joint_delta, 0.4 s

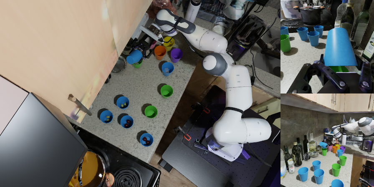R joints -50 77 44 -58 21 93 60, 685 -76 134, 2 96 -29, 100 -1 1, 77. Camera 285 389 1424, 17 -22 -96, -79 -61 0

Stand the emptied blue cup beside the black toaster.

R516517500533498475511460
